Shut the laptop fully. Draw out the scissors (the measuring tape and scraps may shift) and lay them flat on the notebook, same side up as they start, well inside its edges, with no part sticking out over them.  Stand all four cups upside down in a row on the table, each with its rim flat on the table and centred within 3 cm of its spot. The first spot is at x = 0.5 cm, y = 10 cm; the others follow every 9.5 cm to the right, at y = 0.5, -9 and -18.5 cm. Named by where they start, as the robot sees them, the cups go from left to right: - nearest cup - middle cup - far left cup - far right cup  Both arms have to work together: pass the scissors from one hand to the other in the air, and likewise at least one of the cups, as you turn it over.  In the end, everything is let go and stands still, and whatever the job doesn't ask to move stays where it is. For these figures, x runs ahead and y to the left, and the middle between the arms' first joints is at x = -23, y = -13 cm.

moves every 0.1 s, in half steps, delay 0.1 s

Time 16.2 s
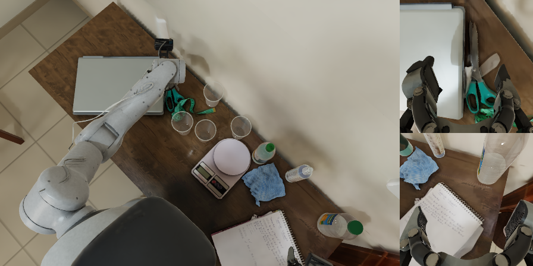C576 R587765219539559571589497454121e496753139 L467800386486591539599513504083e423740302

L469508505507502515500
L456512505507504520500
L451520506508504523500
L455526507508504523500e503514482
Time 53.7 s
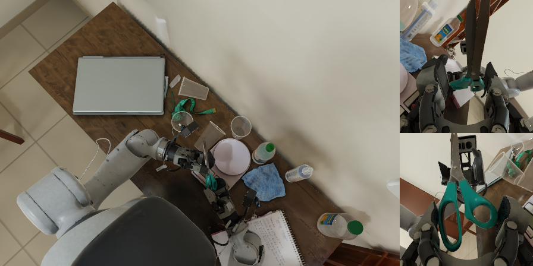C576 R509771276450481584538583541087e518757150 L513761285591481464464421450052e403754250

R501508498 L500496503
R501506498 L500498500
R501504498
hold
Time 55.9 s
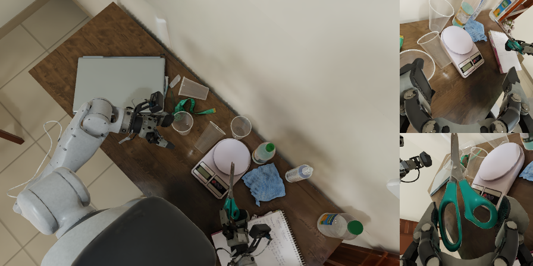C576 R528776253485521597573569496087e508740121 L483761314591539487509450414105e381745257

R531508438479524477490 L468510543527490525500
R531510438479524477490 L478518536524490525500
R532510439479524477490 L487526531525490523500
R529514440479524477490e443458480 L497530520522492521500
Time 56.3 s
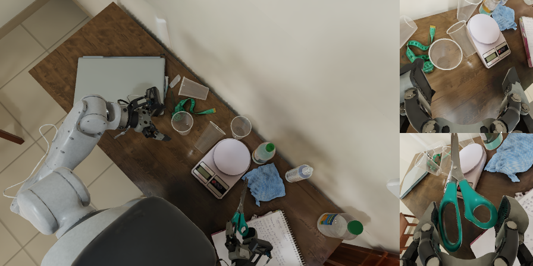C576 R535779240507537593581552473087e501730113 L477765323582557503523471407105e379744258

R525514442481524479490e441462486 L505532514518494516500e505504496
R523520445481524481490 L510530510517494515500e505504496
R519522447481524481490 L507530508514494515500
R517522450483522483490 L508524506512496511500
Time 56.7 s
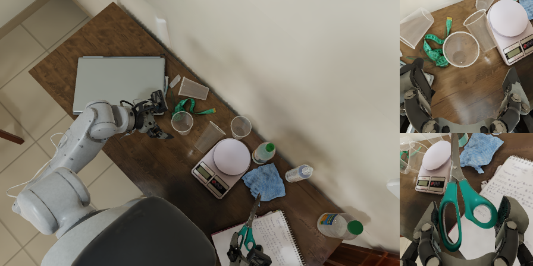C576 R542782229529547583582533453087e491723110 L477772327573566515531487406105e380745256

R510522456486520485490 L507520508511496508500
R511522458488518486490 L506516505510498507500
R508524462487516488490 L506512502507498508500
R509522464487514488490 L505508504504498505500
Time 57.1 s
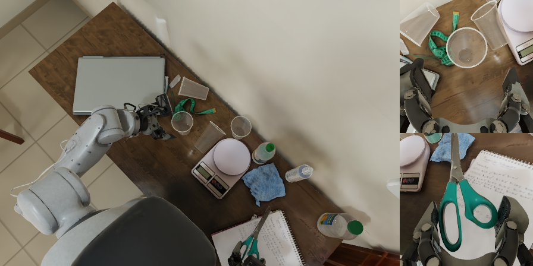C576 R545787219546550573578517439087e484719110 L477777328568570522534497406105e382746255

R507516470490512490490 L504504501503498502500
R503510482495508494490
R502510487496508495490
R503510485496508495490
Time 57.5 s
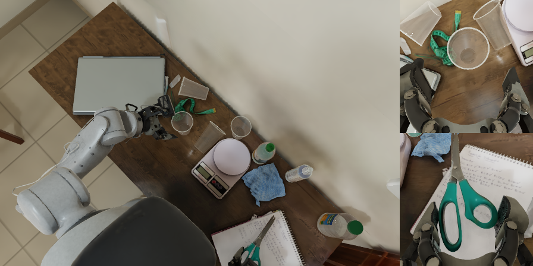C576 R547789214555551566574507433087e480718111 L478778329567571524535499406105e383746255

R502508487495506496490
R503506490495504496490
R502506491497504498490
R502508491497506498490
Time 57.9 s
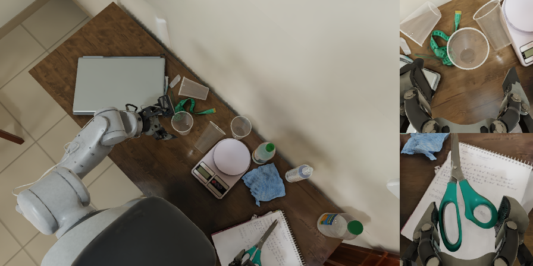C576 R548791211559551562571503430087e479718111 L478778329567571524535499406105e383746255

R500504493
R501504496498504499490
R502504494498504496490
R501504496
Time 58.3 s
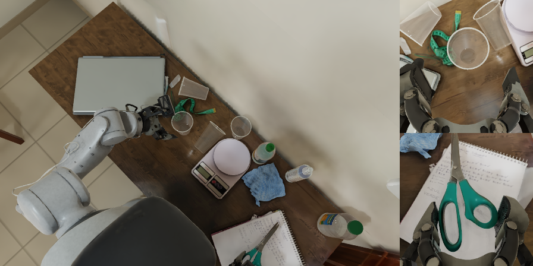C576 R548792210562551559569500428087e478718112 L478778329567571524535499406105e383746255

hold
hold
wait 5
R500506500 L505506504
R500512500 L511512506
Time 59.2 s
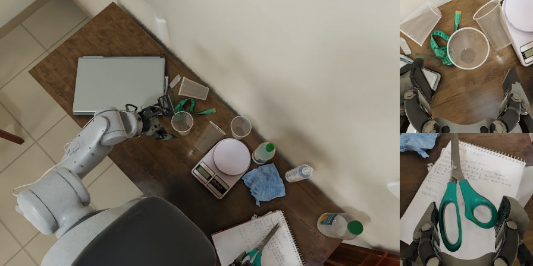C576 R548792209563551559569499427087e477719112 L478778329567571524535499406105e383747255

R500526500 L523524509
R499536502 L532530511
R498540503 L541538512
R499536504 L544542515
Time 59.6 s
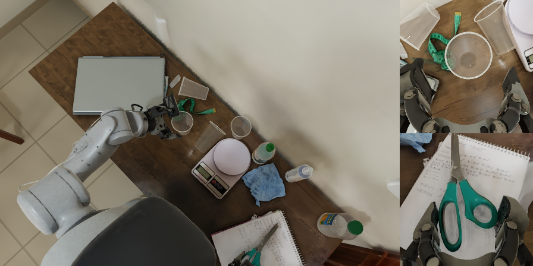C576 R548797209563551559569499427087e477722114 L483783331566571525535500406105e386748257

R500524503 L536536512
R500514503 L528526509
R499506502500500500520 L517514507500500500463
R499502502500500500520 L509506504500500500463
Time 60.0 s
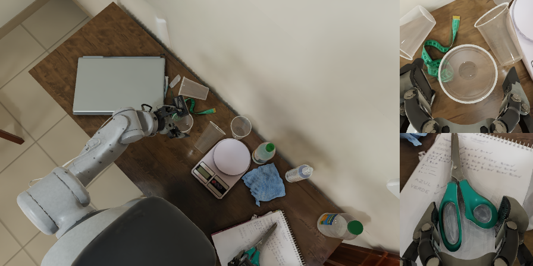C576 R549802210563551559569499427088e478724115 L489789333567571524535499406100e391751260

R499492502500500500515 L503502502500500500474
R500484500 L502502501500500500484
R498464503502498501500 L502496501500500500484
R499450504502498504500 L502490501500500500484
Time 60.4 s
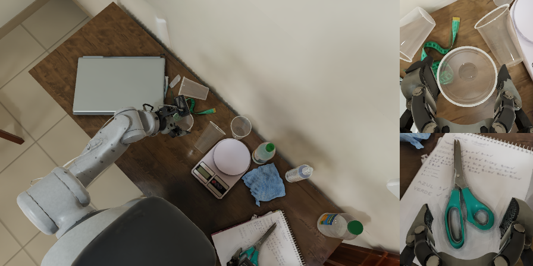C576 R548799210563551559569499427105e478724115 L490789333567571524535500406085e391751260

R502436521510492507500 L500472500498500499490
R504428535514488511500 L500454503498500496490
R506430549519484514479 L501440506496500489490
R507432562525482516479 L501436506493500485490
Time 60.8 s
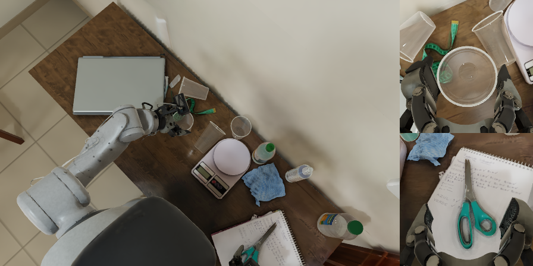C576 R549787216556550566572510431102e480720112 L490784332568570522535496406085e392751261

R510436567527480517486 L498440506488500479490
R512434568528478516500 L498446506485500474490
R513434569528478516500e538542513 L497452508483500473490
R512436571528480516500e539550521 L496456505480500473490
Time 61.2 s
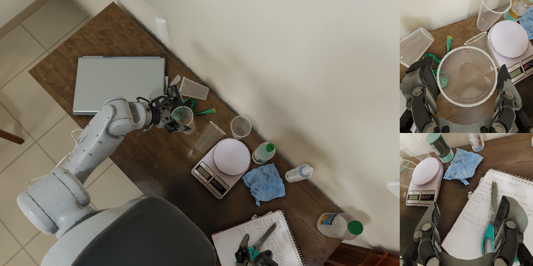C576 R549777227541543580577531444085e486723111 L491773332578561516533484407085e391751262

R512436571530480517500 L496456505479500472490
R509440572529478519500 L498454506480500470490
R507448568525480516500 L500460503481498471490
R501454566525482513500 L506466499482498474490
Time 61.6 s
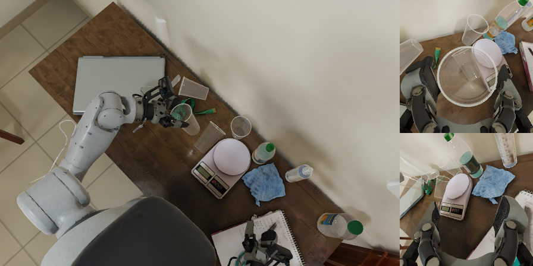C576 R550763243521528594577554467085e496735117 L491762331590543507525461411085e391751262

R496470549517488510500 L505476496486500482490
R492476551517488510500 L509480494489500482490
R485474561522484514500 L516474489485500477490
R489478552517486510500 L513480489487500481490
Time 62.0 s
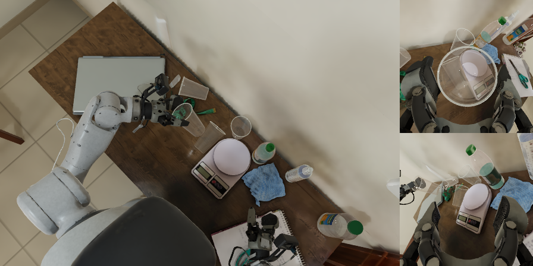C576 R549757255509515598574565483085e503742123 L494756330596529503518449416085e393751260

R491478553516486512500 L516480489487500481490
R485474561521484515500 L522476484483500475490
R489478549517488510500e512532548 L518484486486500482490
R489478549517488510500e509530552 L519482484485500479490
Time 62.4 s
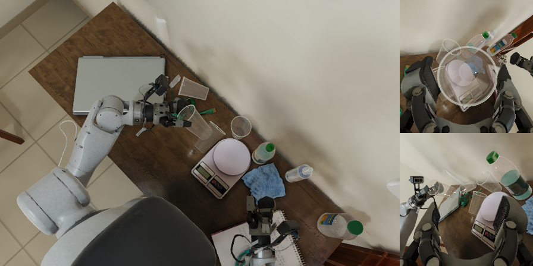C576 R546752266499503600569573499085e509749133 L497752327599515501510438422085e396753257

R486474559521486515500 L524474481482500474490
R491482543514490511500 L518486486487502483490
R492482541513490509500 L518484486489502482490
R488480551518488513500 L523474482483500473490
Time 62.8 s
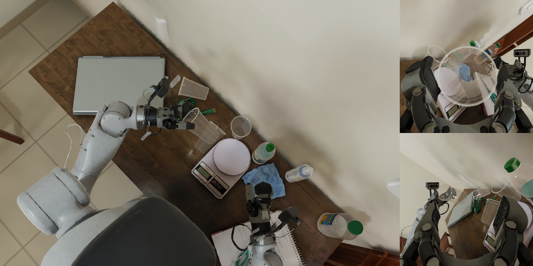C576 R544748275491491599562577513085e512755143 L501748323600501500500430429085e399754254

R485476558521486513500 L528472476480500470490
R487476555518486513500 L527474477480502473490
R488476551516486512500 L524476481482502474490
R487478548517488510500 L523478482483500475490
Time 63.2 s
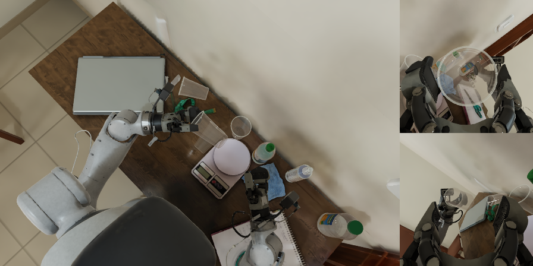C576 R542745284485479596554580526085e514758153 L505742320599484500487423438085e403754250

R485480541516490509500 L519480484484500478490
R484482535513490509500 L516482485485500479490
R490488520508494506500 L512490491493500490490
R489490514506494505500 L510492493494500491490
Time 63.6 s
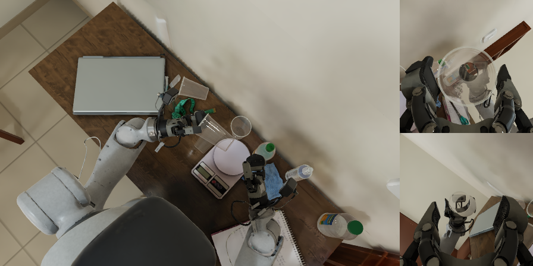C576 R539740292479467592546580539085e516760163 L509738316595468503475420446085e408755246

R486488512508494506500 L509488494493500490490
R487490511506496505500 L508490493494502491490
R487492508505496504500 L506494495496502492490
R488490506505496504500 L505494496495500494490
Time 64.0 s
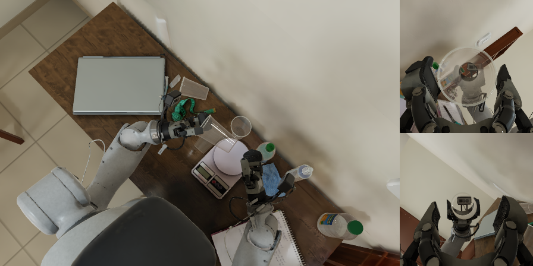C576 R537738295478462590541580544085e516760167 L511736315592462504469419450085e410755244

R488492506505496504500 L505494496496500495490
R492494504 L504496498
R492496504502498501500 L503496500498500496490
R492494504503496502500 L503496500
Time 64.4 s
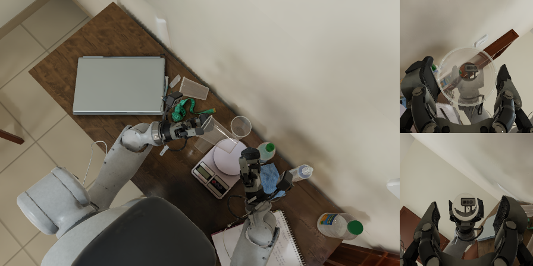C576 R535737296477459588539579547085e516760168 L512735314591460505466419452085e411755244

R492494504 L501496498
R494496505503498502500
R493496502 L501498498
R496498502
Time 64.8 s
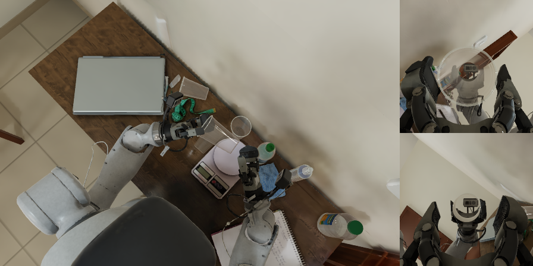C576 R534736297476457587537579549085e516760170 L512735314591459505466419453085e412755243

hold
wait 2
R492498504
R486498509
R473498520501498498500
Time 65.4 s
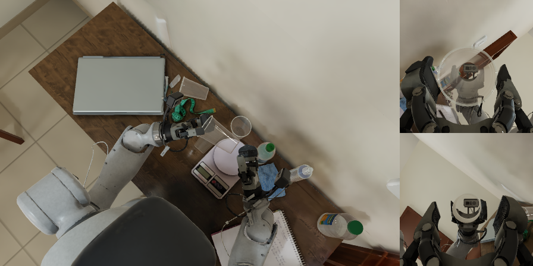C576 R533735298476456587537579550085e515760170 L512735314591459505466419453085e412755243

R465498527
R462496532498498499500
R460496530
R471496523
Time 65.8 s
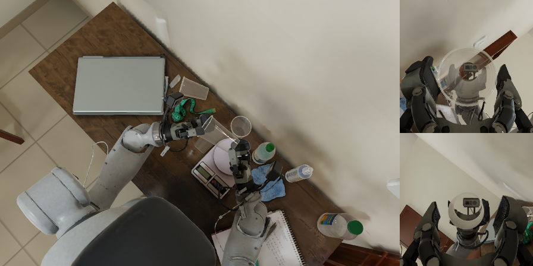C576 R526735303475457587537579550085e513761174 L512735314591459505466419453085e412755243

R481498516
R492500507498500499460
R498502503498500499460
R500500500501500498468
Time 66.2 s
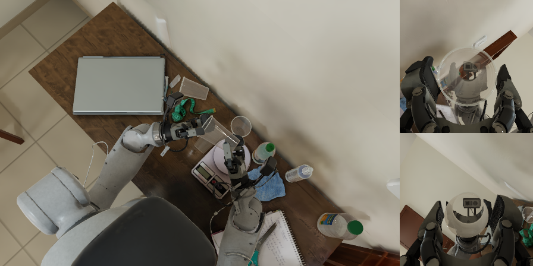C576 R523735306475457587537579549066e511761176 L512735314591459505466419453085e412755243

R500502500500500500482
R500502500500500500482
R500502500500500500482
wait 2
L499500502498500499522
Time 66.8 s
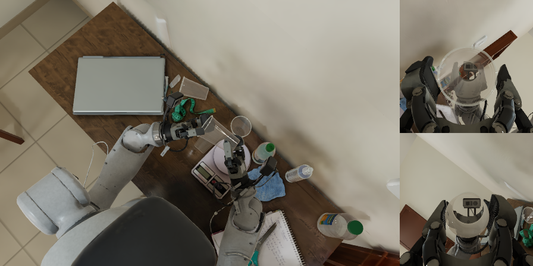C576 R523735306475457587537579550060e511761176 L512735314591459505466419452085e412755243

L499500502498500499522
R501500498 L490502507500500500517
R504498495 L482502514
R500504493498498493490 L465504531501500506500
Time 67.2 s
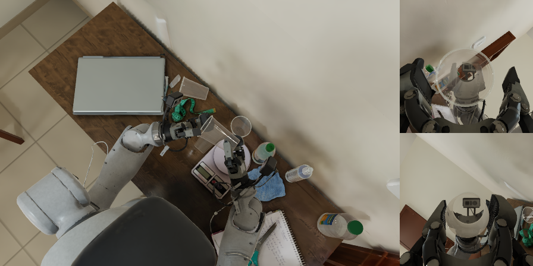C576 R523735306475457587537579549060e511761176 L511734314590458505465419453105e411755244

R499512492496496489490 L455508541502502511500
R489520492493494480490 L449510552506502519500
R478524493490494473490 L450510558508504526500
R482516494494496481490 L466502542507502518500
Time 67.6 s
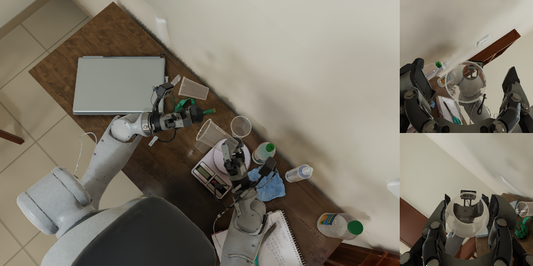C576 R521738304468464588544576548060e514761174 L503736322594467502472416453105e404755251

R471520496491494478490 L471500543509504522500
R456530500487492468490 L468508551508508533500
R447534501486490462490 L462512562512508538479
R448534499487488463490 L469520552512508538479
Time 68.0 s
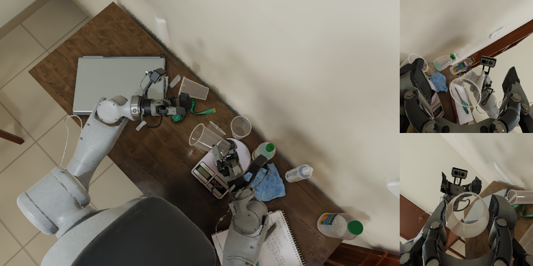C576 R514744304458478588556570544060e516760173 L496739331599486497486415450102e396752263

R448534499486488465490 L484534535512508538485
R450534500486490465490e504500505 L493546522512508538500
R447530501487490463490e500500510 L505560506509508539500
R445526504487490463490 L513568499509508539500
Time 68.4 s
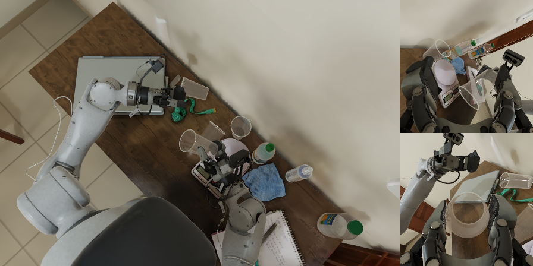C576 R504752304449500586570558541060e518760173 L493748337599514491507417444084e391748275

R444524506487490463490 L518570493510510537500
R442524507487490463490 L518570493510510537500e492480541
R442524507488488466490 L515568493508508536500e494480542
R442522507488488466490 L515566493508508536500
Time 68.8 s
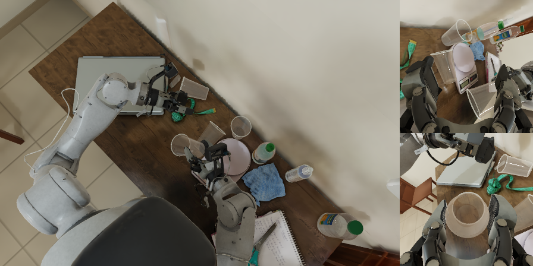C576 R493759306447523581581543541060e520759177 L496763336590541487525425438084e390745282

R444522508487490463490 L515560493508508533500
R440520508487488463490 L515556493507508530500
R440520508489488464490 L512550491507508528500
R441522509489488464490 L511546488507508528500
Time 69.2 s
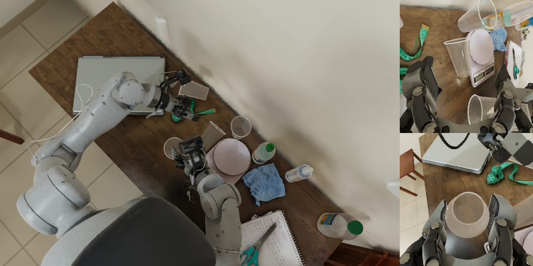C576 R483765307450545574587525543060e520758184 L498776334578561485538436433084e392743289

R444526506488490466490 L511540486507506525500e509484532
R448524504488490466490 L512536484506506522500e507484530
R452526497489490472490 L506534485505506521500
R458524494491492476490 L508528486504506518500
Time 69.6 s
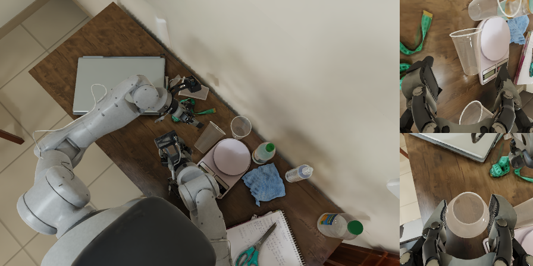C576 R473771308459563566588508548060e519756193 L500784331565574485545446429084e394741294

R465526487493494482490e479500512 L506524489504504515500
R467524483496496489490 L506520489503502512500
R479518487 L504512495502502507500e500486517
R479516487 L504508495502502507500e499484522
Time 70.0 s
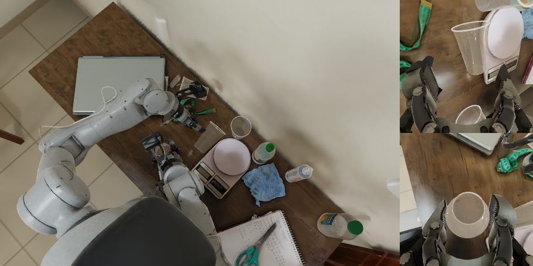C576 R467776305464570562586500550060e516756196 L501789328557581485549452427084e397740297

R483516490 L500510500504502508500
R484516488 L501508498
R490514490 L500506500500500503500
R492514491 L500506500
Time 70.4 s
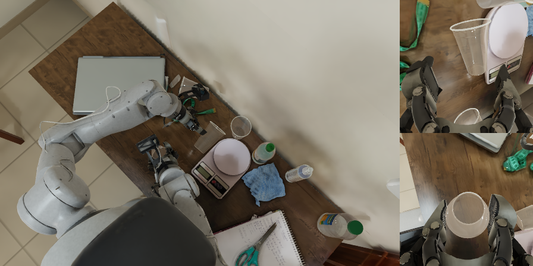C576 R464779304464570562586500551060e514757195 L501791328554583486550455426084e397738299

R489514492 L501504498500500503500e499488514
R493510492 Le497484518
R495508494 L498500506
R494508495 L499500504
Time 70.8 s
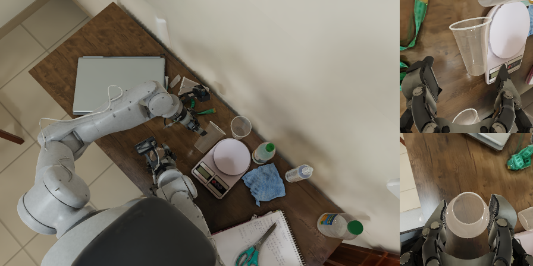C576 R462780303464570561586500551060e514757193 L502791327553584486550455426084e397737301

R492510494
R493510492
R495508494
R496506495 Le497490510
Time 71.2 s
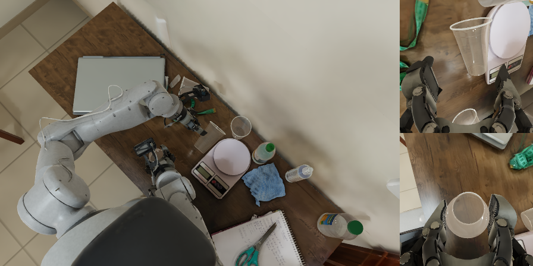C576 R461782302464570561586500551060e513757193 L502791327553584486550456426084e397737301

R500504497 Le496488512
R500502497
hold
hold
